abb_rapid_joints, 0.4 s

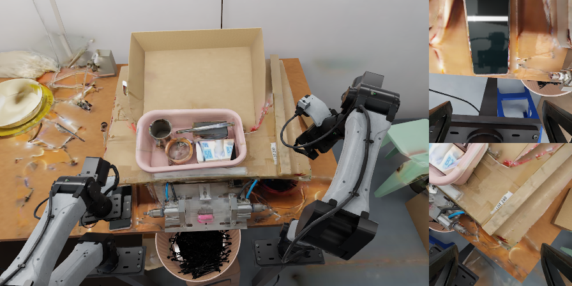R joints -27 74 90 -92 -24 -65, 226 -309 333, 39 26 -88, 64 -77 5, 89. L joints -5 47 33 -70 0 -11, 117 257 126, 10 -1 -99, 10 -99 2, 97. Camera -178 -35 910, 57 -3 -82, -5 -100 0
T_ROB_R: MoveAbsJ [-27.4,73.6,90.1,-92.4,-24.4,-65.1], vmax, fine, tool0;
T_ROB_R: g_MoveTo 88.7;
T_ROB_L: MoveAbsJ [-5.2,47.3,33.3,-70.1,0.2,-11.2], vmax, fine, tool0;
T_ROB_L: g_MoveTo 96.7;

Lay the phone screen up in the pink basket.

T_ROB_R: g_MoveTo 88.8;
T_ROB_L: MoveAbsJ [-3.6,45.7,28.8,-66.3,-1.6,-13.7], vmax, fine, tool0;
T_ROB_L: g_MoveTo 97.1;
